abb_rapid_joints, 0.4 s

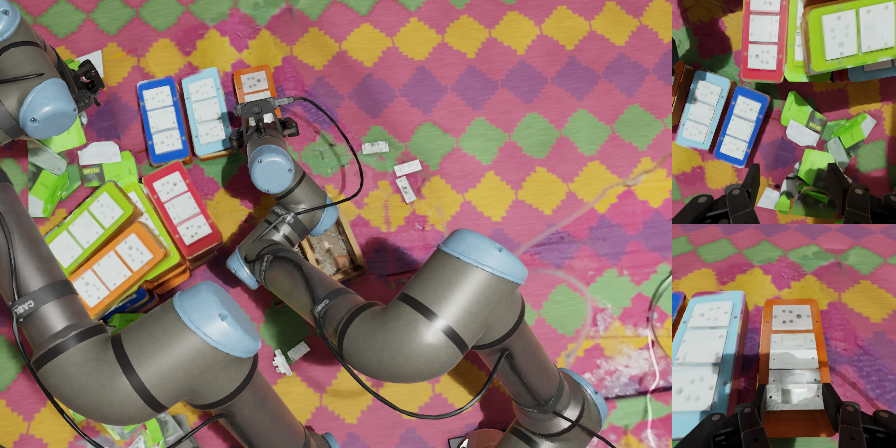R joints -50 -134 -89 -14 69 29, 765 105 67, 64 4 -77, 7 -100 0, 56. L joints -66 -129 -47 -93 89 -183, 753 415 274, 0 1 -100, -44 90 1, 66. Camera 228 41 1315, 23 -4 -97, -16 -99 0
T_ROB_R: MoveAbsJ [-50.4,-133.6,-88.8,-14.4,69.4,29.1], vmax, fine, tool0;
T_ROB_R: g_MoveTo 56.0;
T_ROB_L: MoveAbsJ [-66.0,-128.8,-46.6,-92.9,89.4,-182.7], vmax, fine, tool0;
T_ROB_L: g_MoveTo 65.7;

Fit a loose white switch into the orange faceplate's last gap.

T_ROB_R: MoveAbsJ [-50.4,-134.0,-88.7,-14.2,69.5,29.2], vmax, fine, tool0;
T_ROB_R: g_MoveTo 46.0;
T_ROB_L: g_MoveTo 66.0;
